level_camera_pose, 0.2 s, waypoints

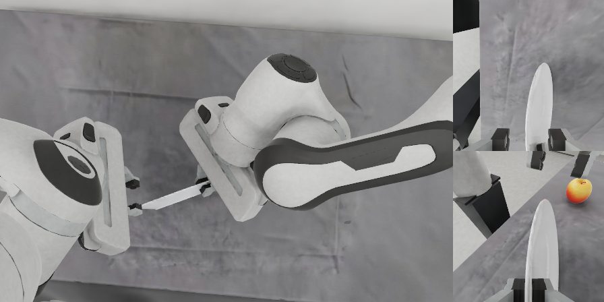R -38 811 288, -46 83 -31, -52 3 86, 4. L -151 771 255, 52 85 6, -16 3 99, 33. Camera 951, 0 92 40, 100 0 0
R490703322454583469448503586004 L462693314552585506484503599033

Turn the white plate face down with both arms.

R490701322454583469447503585001 L464691313553585506483504598034
